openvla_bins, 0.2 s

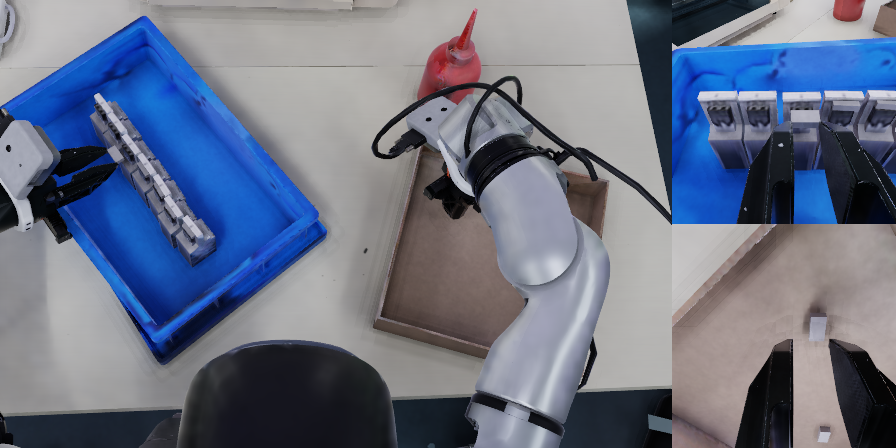R 135 -20 903, -7 36 93, 80 -53 26, 20. L -234 -63 833, 72 -41 56, 61 76 -22, 15. Camera 861, 6 -34 -94

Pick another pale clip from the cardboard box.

128 128 128 128 128 128 61 128 128 128 128 128 128 0
